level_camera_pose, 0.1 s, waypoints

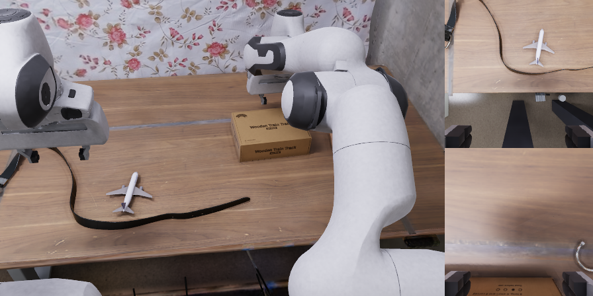R 176 803 1061, -1 100 -1, 99 1 15, 77. L -304 562 569, 0 100 2, 100 0 9, 78. Camera 875, 0 69 72, 100 0 0
R544701515499600499599501515077 L424640392500600502600500509078

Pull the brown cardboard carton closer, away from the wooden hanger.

R536706512500600500599500515078
